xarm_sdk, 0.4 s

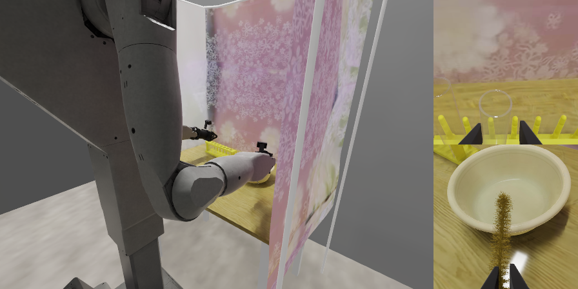R 527 -214 166, 69 51 -52, 54 -84 -11, 8. L 766 280 154, 95 -13 -29, -14 -99 -1, 27. Base. Camera -281 -678 610, 70 63 -34, 67 -74 0
right.set_servo_cartesian([526.7, -213.7, 165.7, -168.6, -57.9, 23.1])
right.set_gripper_position(76)
left.set_servo_cartesian([765.9, 280.2, 154.4, -178.9, -72.9, -9.3])
left.set_gripper_position(253)
base.move(0.0, 0.0, 0.0)

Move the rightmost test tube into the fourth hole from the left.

right.set_servo_cartesian([526.7, -213.6, 165.7, -168.6, -57.9, 23.1])
right.set_gripper_position(0)
left.set_servo_cartesian([722.8, 261.7, 145.9, -177.8, -71.6, -9.8])
left.set_gripper_position(420)
